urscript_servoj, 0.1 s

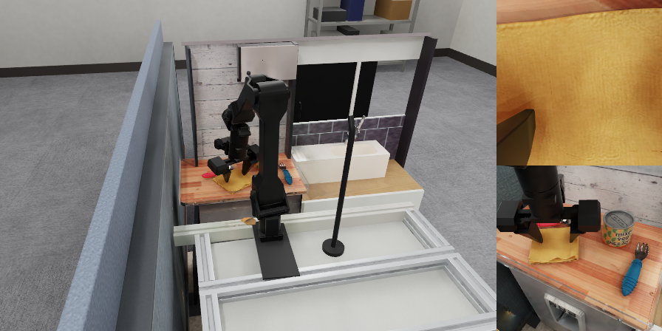R joints 9 92 46 -36 -3 -16, 275 55 23, 15 8 -99, 44 -90 -1, 63. Camera -715 174 677, 84 -14 -52, -16 -99 0
servoj([0.1647, 1.6054, 0.8115, -0.6204, -0.0569, -0.2825])
rq_move(69)

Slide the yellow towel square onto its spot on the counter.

servoj([0.1495, 1.5936, 0.7972, -0.6119, -0.0327, -0.1248])
rq_move(70)
